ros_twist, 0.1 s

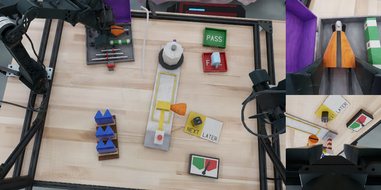R -81 -287 241, -24 52 -82, -91 -42 0, 41. L 272 197 28, 16 -55 -82, -98 -17 -8, 42. Camera -258 27 964, 26 2 -97, 8 -100 0

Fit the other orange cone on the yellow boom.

right_twist: {linear: {x: 0.000, y: 0.000, z: 0.000}, angular: {x: 0.00, y: 0.00, z: 0.00}}
right_gripper: {position: 0.042}
left_twist: {linear: {x: -0.003, y: 0.000, z: 0.026}, angular: {x: -0.01, y: 0.00, z: 0.03}}
left_gripper: {position: 0.000}
